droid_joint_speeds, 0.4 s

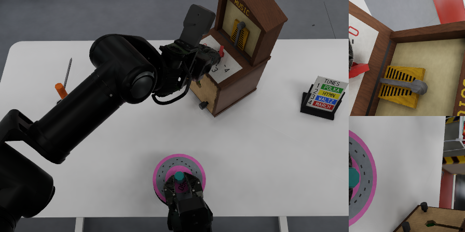R joints -7 -39 64 -135 -45 23 -69, 338 -11 110, 85 18 -49, 21 -98 1, 24. L joints -63 12 -56 -77 65 51 24, 647 -95 193, 65 -44 -61, -57 -82 -1, 0. Camera 139 -4 858, 44 1 -90, 0 -100 -1

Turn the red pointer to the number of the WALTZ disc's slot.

[0.00, 0.00, 0.01, 0.01, 0.01, 0.00, 0.00, 0.56, 0.00, 0.00, 0.00, 0.00, 0.00, 0.00, 0.00, 1.00]
